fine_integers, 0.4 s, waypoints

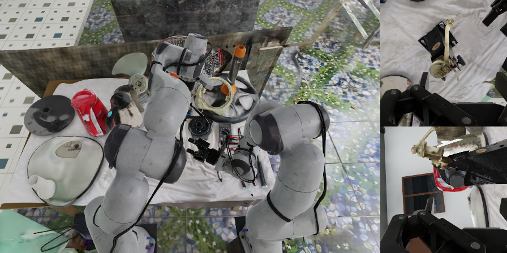R 407 14 135, 53 84 4, -11 12 -99, 88. L 530 40 278, -23 25 -94, -97 -16 20, 88. Camera -119 34 1142, 53 -3 -85, -7 -100 -1
40729,1379,13539,-14420,5409,-3250,8786,53016,3958,27818,-22991,20164,5383,8840

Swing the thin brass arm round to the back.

40649,1414,13675,-14412,5376,-3251,8833,53187,3909,27502,-22979,20173,5404,8838
